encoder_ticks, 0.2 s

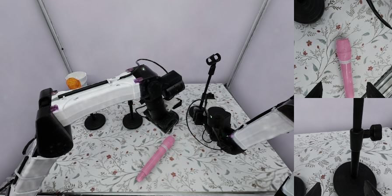R joints 34 103 29 57 34 12, 390 -251 101, 97 -3 -24, -4 -100 -4, 59. L joints -61 132 134 -77 2 -15, 237 -44 159, 11 -26 -96, -74 -67 9, 61. Camera -91 9 579, 77 2 -64, 2 -100 -1
2432,3216,2376,2694,2433,2186,59,1353,3549,3576,1176,2072,1880,61

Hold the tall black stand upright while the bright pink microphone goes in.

2395,3243,2340,2851,2378,2119,60,1335,3589,3565,1146,2071,1816,60
